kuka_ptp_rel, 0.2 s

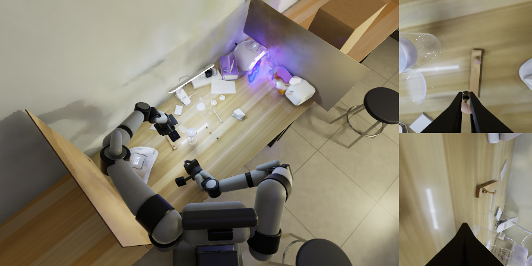R joints -36 26 -100 -112 -41 57 -1, 322 103 48, 67 49 -55, 45 32 83, 0. L joints -80 37 -91 -65 -5 -42 -54, 448 174 138, -10 -18 -98, -52 84 -11, 8. Camera -39 50 1174, 42 -2 -91, -4 -100 0

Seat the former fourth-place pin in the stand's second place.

L: PTP_REL {A1 6.50, A2 -2.78, A3 1.93, A4 6.53, A5 -6.98, A6 -1.57, A7 4.84}
L: GRIP(2.2)
